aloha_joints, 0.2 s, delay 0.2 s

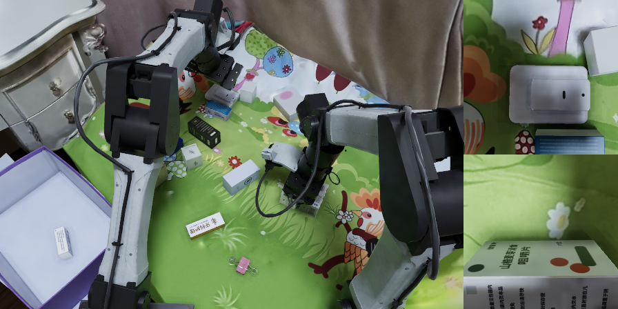R joints 11 98 54 -42 -6 -53, 285 -120 29, 6 12 -99, 90 -43 0, 61. L joints -11 137 125 -50 3 17, 568 79 105, 45 -13 -88, -45 -89 -9, 95. Camera -118 17 698, 60 2 -80, 4 -100 0
[-0.188, 2.389, 2.175, -0.866, 0.047, 0.291, 0.96, 0.194, 1.707, 0.948, -0.733, -0.111, -0.928, 0.62]

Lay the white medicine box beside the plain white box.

[-0.197, 2.430, 2.197, -0.849, 0.045, 0.300, 0.97, 0.193, 1.709, 0.964, -0.730, -0.142, -0.928, 0.59]
